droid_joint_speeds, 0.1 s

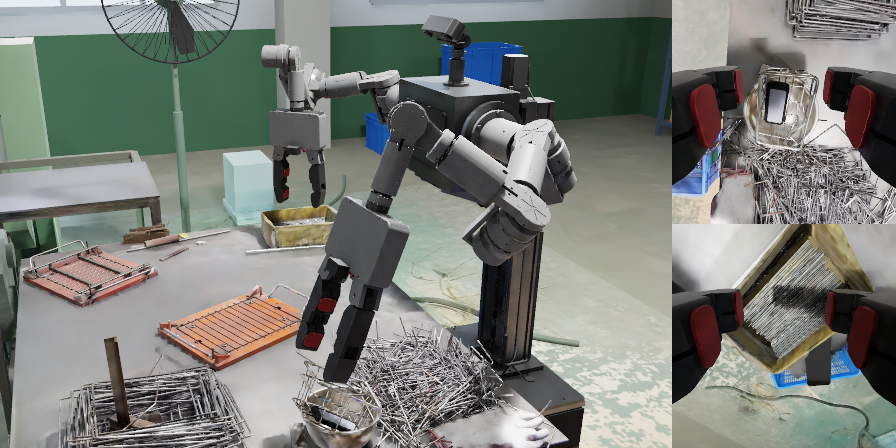R joints -21 39 58 -112 94 134 11, 299 -430 139, -1 0 -100, 70 -72 -1, 106. L joints -149 -46 122 -94 -53 106 -30, 579 591 183, 38 4 -93, 4 -100 -3, 106. Camera 949 1676 859, -32 -88 -34, -94 34 0

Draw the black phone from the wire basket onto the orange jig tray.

[0.00, 0.00, 0.00, 0.00, 0.00, 0.00, 0.00, 0.00, 0.33, 0.06, -0.06, 0.06, -0.02, -0.31, 0.31, 0.00]
